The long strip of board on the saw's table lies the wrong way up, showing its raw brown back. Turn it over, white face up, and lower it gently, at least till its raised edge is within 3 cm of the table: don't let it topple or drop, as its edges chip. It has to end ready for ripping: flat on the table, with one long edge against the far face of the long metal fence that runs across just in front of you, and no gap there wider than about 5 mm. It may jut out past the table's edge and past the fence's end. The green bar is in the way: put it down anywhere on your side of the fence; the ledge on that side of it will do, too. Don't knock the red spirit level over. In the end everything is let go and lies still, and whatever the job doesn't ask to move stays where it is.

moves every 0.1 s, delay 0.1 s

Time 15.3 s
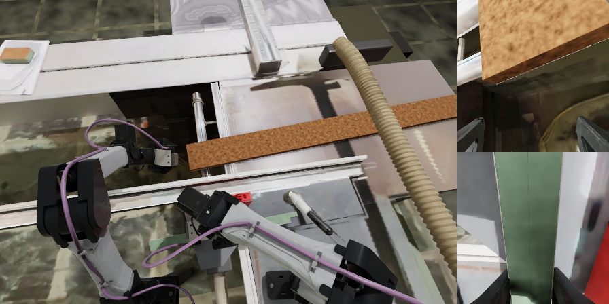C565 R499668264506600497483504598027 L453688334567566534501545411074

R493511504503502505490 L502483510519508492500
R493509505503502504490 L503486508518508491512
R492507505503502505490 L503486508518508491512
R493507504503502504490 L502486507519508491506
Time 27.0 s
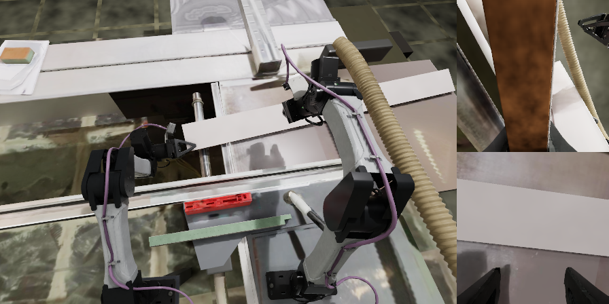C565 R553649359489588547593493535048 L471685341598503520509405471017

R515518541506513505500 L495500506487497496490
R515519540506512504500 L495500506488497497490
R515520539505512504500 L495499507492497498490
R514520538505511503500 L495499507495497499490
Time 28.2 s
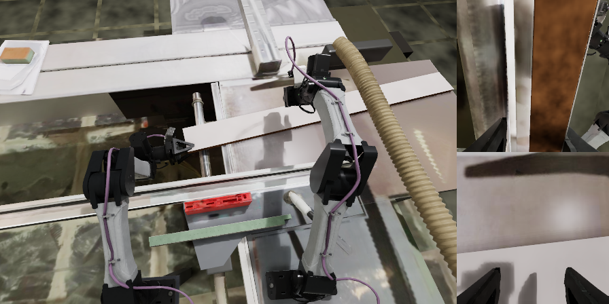C565 R559663383492583555599500514048 L468689341597503523501400506036

R511515516503507501500 L477490511508493502500
R511514516503506500500 L482490510508495502500
R511515515502506500500 L484490509508496502500
R510515515502506500500 L484490509508496502500
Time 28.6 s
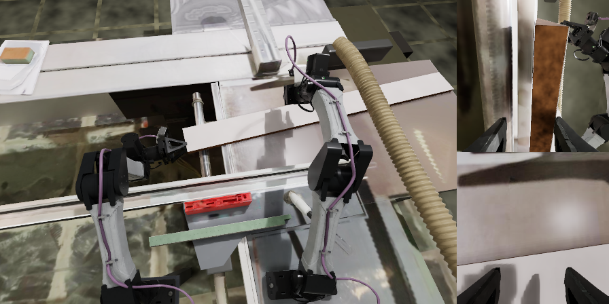C565 R560665386493582556599501512048 L462689343596503528501400507036

R510517513501506500500 L485490508508496502500
R510518510500506500500 L486490508508496502500
R510518510500506500500 L486490508508496502500
R510518509500506500500 L488490508508497502500
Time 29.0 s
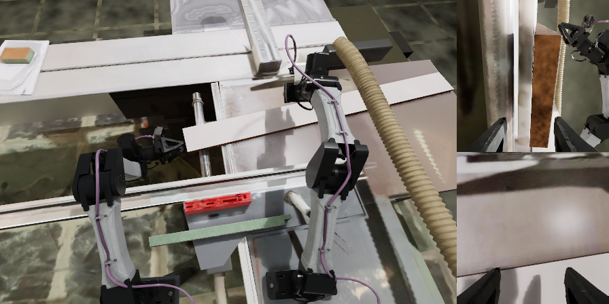C565 R561665389493581558599501510048 L459688343595503531501400507036

R509516507500505500500 L490491507508497502500
R509516506500505500500 L493491507508498502500
R509514505500505500500 L494492506508498502500
R509514505500505500500 L494492506508498503500
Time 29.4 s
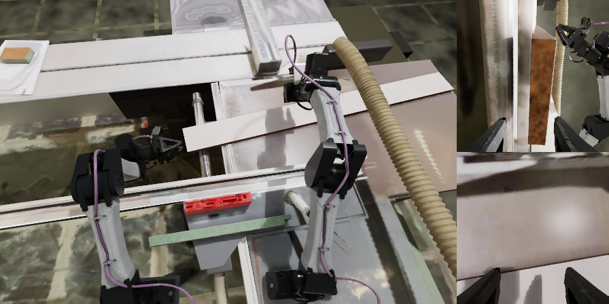C565 R561666390494582558600501510048 L457688344595502532500400507036

R509514505500504500500 L494492506508498503500
R509514505500504500500 L494492506508498503500
R508514505500504500500 L494490507508498502500
R508514506500504500500 L494490507508498502500
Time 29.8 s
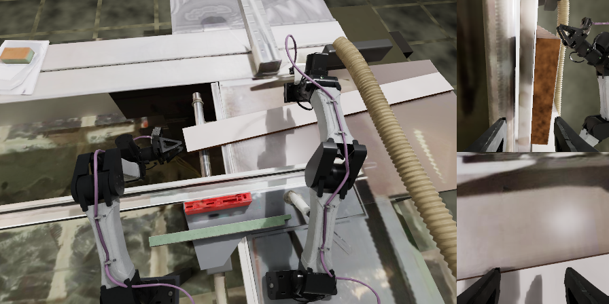C565 R561666390494582557600501509048 L457689343595503532500400507036

R507514506500504500500 L494490507508498503500
R507514506500504500500 L494491506508498503500
R507515505500504500500 L494491506508498503500
R507515505500504500500 L494489507509498503500
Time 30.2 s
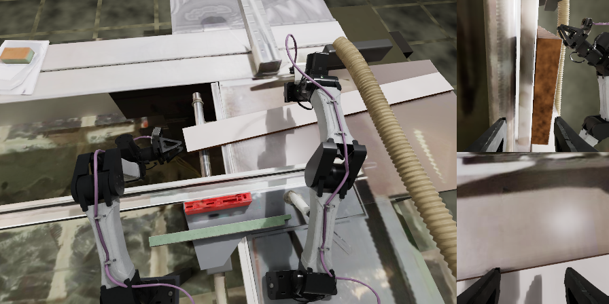C565 R561666390494581558600501509048 L457689343595503532500400508036

R507515505500504500500 L494488507509498503500
R507515505500504500500 L494488507509498503500
R506529510501504500500 L487488508509497503500
R505543516502504500500 L480488508509495503500
R505549518503503500500 L476488509509494503500
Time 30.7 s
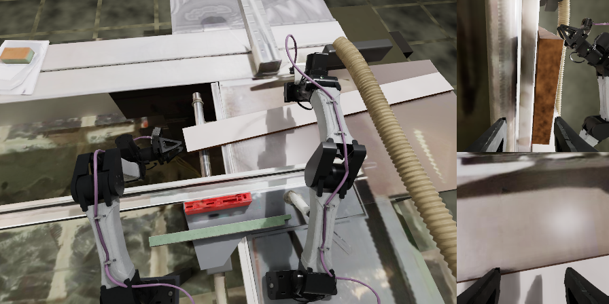C565 R561668391494581558600501508048 L457689344595503533500400508036

R503554519503503500500 L473478509511493505500
R502552521505503500500 L473469509514491507500
R501543522506503500500 L475462508515492508500
R501534517505502500500 L474448510518491511500
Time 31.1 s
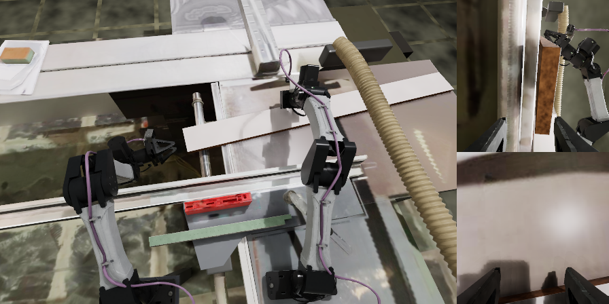C565 R562683395494581558600501508048 L450689343592504539501400509036

R502526511503502500500 L472441512520491514500
R503525498497502499500 L474439510520491516500
R503526489492502499500 L477442509520492517500
R504527481488502499500 L483447506517493517500
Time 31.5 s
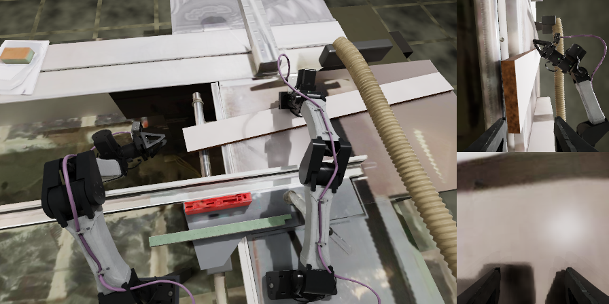C565 R562686398495578562600501507048 L443676345588508547510400498036

R505529476485502498500 L488450504516495517500
R506533465480502498500 L491462503512497513500
R508537455475502497500 L493473502511498510500
R509536446472502497500 L493481504509498507500
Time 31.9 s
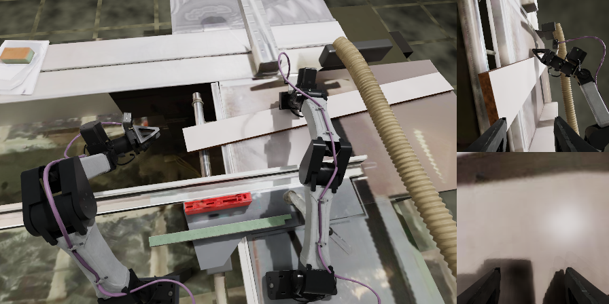C565 R562685396495581559600501508048 L441666345585514551521403491036

R511535436468503497500 L493481505509498506500
R513535427465503497500 L493479506510499506500
R513535433467503498500 L493478506511499505500
R514534430466504498500 L493477506511499505500
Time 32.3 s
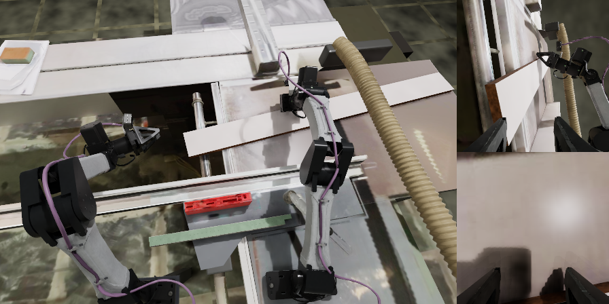C565 R563684390496586550600499509048 L441667345585515551522403493036

R514534427464504498500 L493477506511499505500
R513534433467504498500 L493477506511499505500
R515533426465504498500 L493477506511499505500
R513533435469504498500 L493477506511499505500
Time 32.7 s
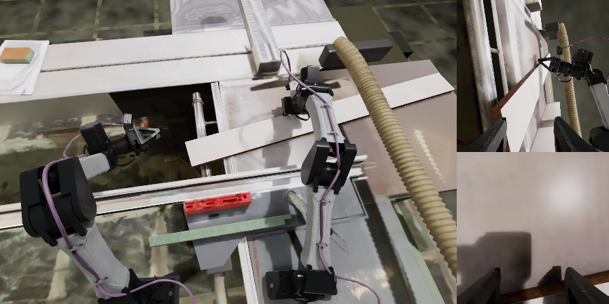C565 R564684383497592540600499509048 L441667345585515551522403493036

R514533428467504498500 L493477506511499505500
R513533435469504498500 L493477506511499505500
R515532428467504498500 L494477506511499505500
R513531434470504498500 L496480505509500504500
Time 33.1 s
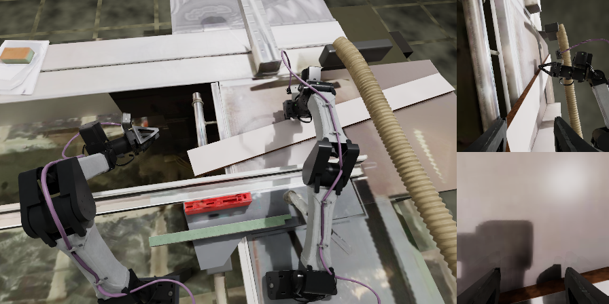C565 R565684377498595531600499509048 L440666345584515552523403491036

R515529428467504497500 L498487504506500503500
R513528434469504498500 L499494503504500502500
R515525429467504497500 L499495503503500501500
R514525432468504498500 L499495503
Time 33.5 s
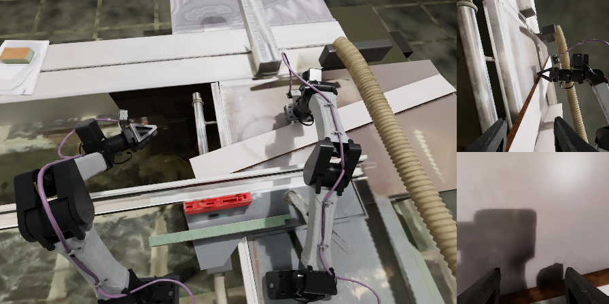C565 R566684372499597524600498509048 L439663346584514553525404486036

R515523423464504497500 L499496503
R514523426465504498500 L499496502
R513523431467504498500 L499497502
R514522424464504498500 L499497502
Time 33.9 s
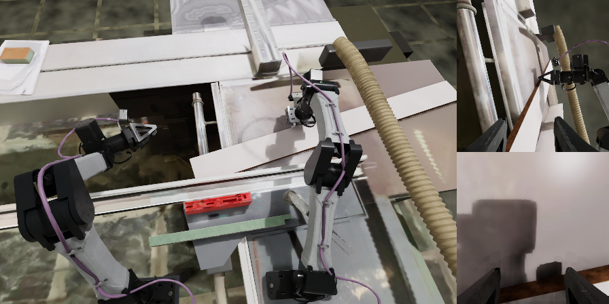C565 R567684367500599516600498509048 L439663346584514553526405485036

R512523431467504498500 L499497502
R513522424465504497500 L499497502
R512522429467504497500 L499497502
R513519422464504497500 L499497502
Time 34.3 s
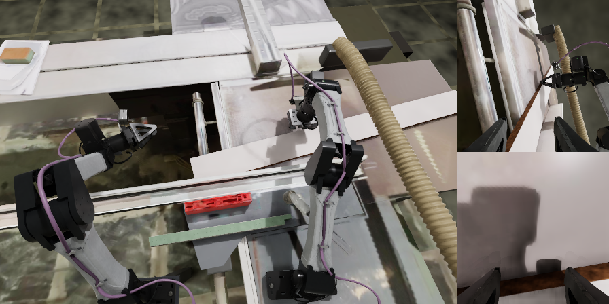C565 R568684362502600508600498508048 L439663346584514553526405485036

R512517426466504498500 L499497502
R513514419466504498500 L499497502
R511513425469504499500 L499497502
R512509419469504499500 L499498501
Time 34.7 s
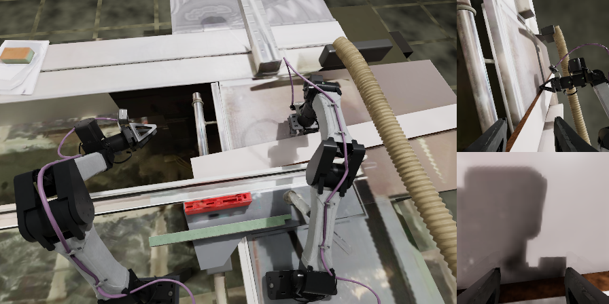C565 R570685355503600499600497508048 L439662346584514553526405484036

R512507418471503499500
R512503418474503498500
R510502428476503499500
R510502429472504499500
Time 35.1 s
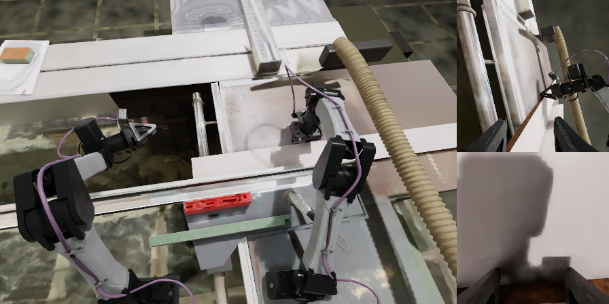C565 R571686348504600497599496509048 L439662347584514553526405484036

R510504429470505499500
R508503444475505500500
R505502459481505501500
R503500471485505502500
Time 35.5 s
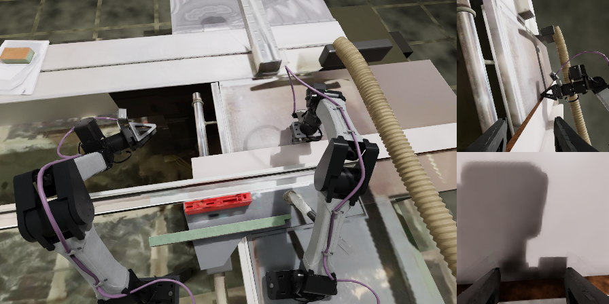C565 R571686348504600499599496509048 L439662347584514553526405484036

R500497485492504503500
R497497501499503504500
R496499510503502503500
R496486510507501503500
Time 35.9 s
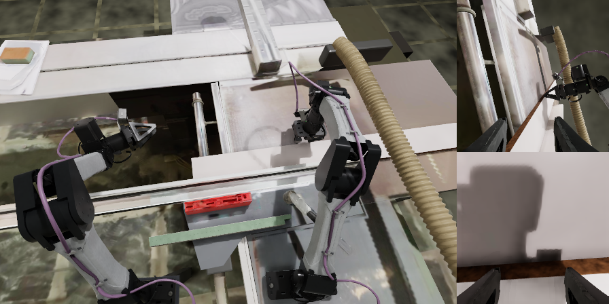C565 R571682347502600497600498508048 L439662347584514553526405484036

R498475504509500503500
R498463499511500502500
R500462499511500501500
R502455499514499501500
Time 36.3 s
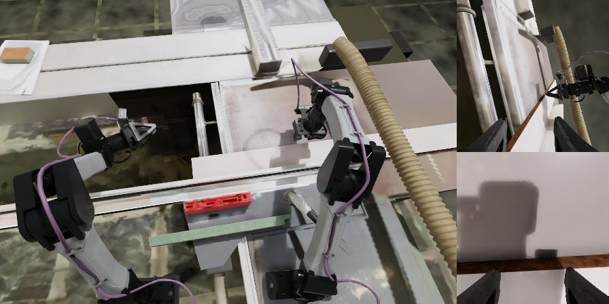C565 R570677347500600502600500507048 L439662347584514553526405484036

R502456496514498501500
R502456490513497502500
R502464494511497501500
R501468488512497501500
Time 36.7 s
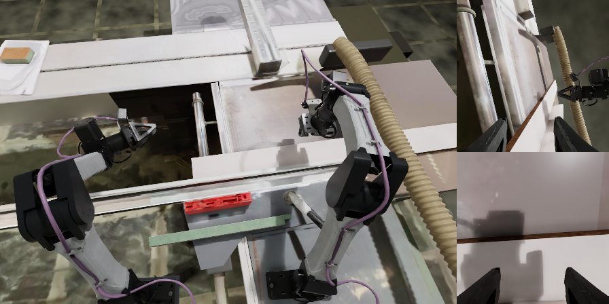C565 R571664345498599514600501508048 L439662347584514553526405484036

R500474478512497501500
R500474468513496502500
R502475480513497501500
R502480482514497500500
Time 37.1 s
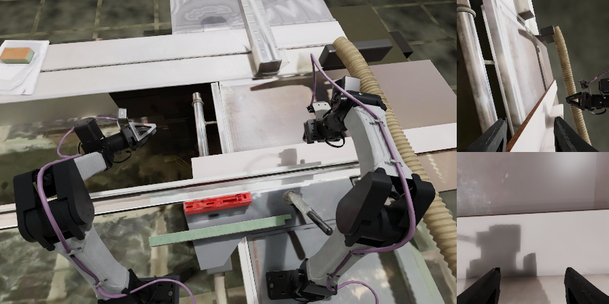C565 R570657335496598521600502510048 L439662347584514553526405484036

R501490477512496500500
R499498466510496501500
R501494475510497501500
R501492483511497500500
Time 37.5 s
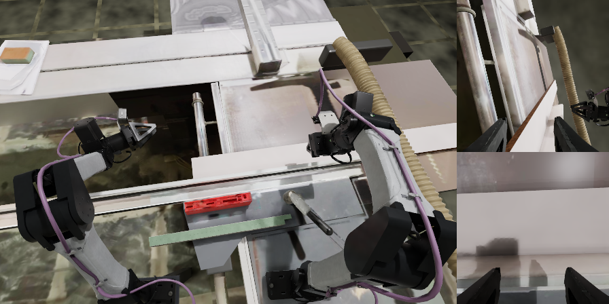C565 R571654324495596529599502511048 L439662347584514553526405484036

R500494488510497500500
R500498485508497500500
R500498487507497500500
R500497490507497500500
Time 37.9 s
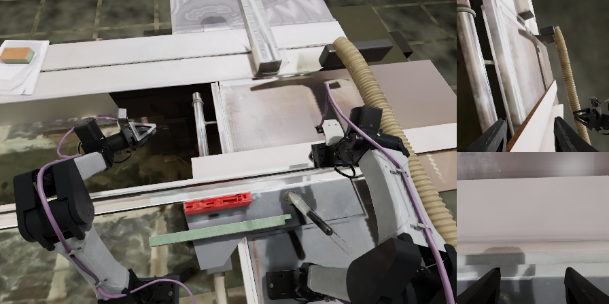C565 R571653318494594534599502513048 L439662347584514553526405484036

R500498493506498500500
R500498494505498500500
R500499494505498500500
R500499494505498500500
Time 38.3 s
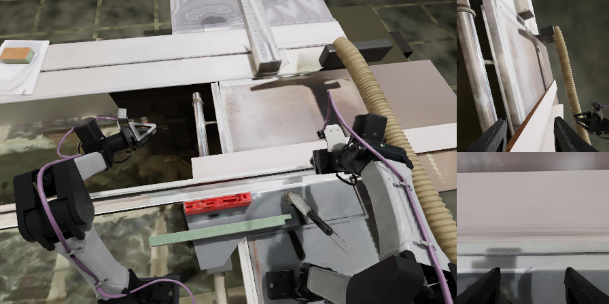C565 R571653314493593537599502514048 L439662347584514553526405484036

R500499493505498500500
R500498496505498500500
R500498499504499500500
R500499502504499500500
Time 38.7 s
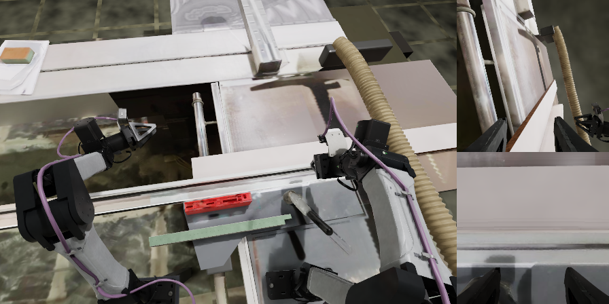C565 R571653312493592539599502515048 L439662347584514553526405484036

R500499502503499500500
R500500502503499500500
hold
hold
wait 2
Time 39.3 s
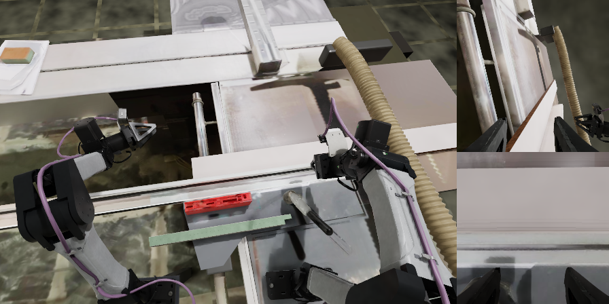C565 R571653312493592539599502515048 L439662347584514553526405484036

hold
R500498501
R500498501
hold
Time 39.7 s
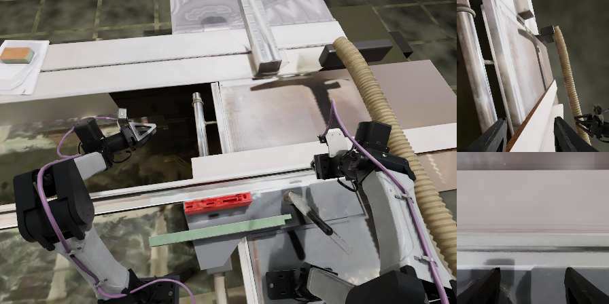C565 R571653312492591541599501516048 L439662347584514553526405484036

hold
hold
hold
hold
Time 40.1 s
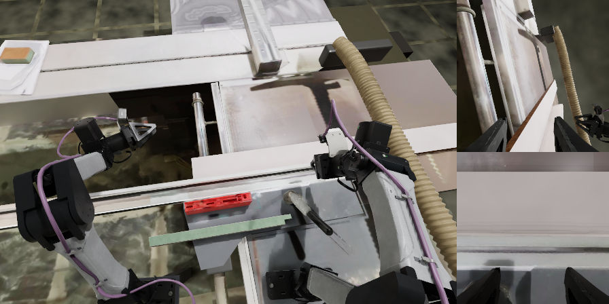C565 R571653312492591541599501516048 L439662347584514553526405484036

done
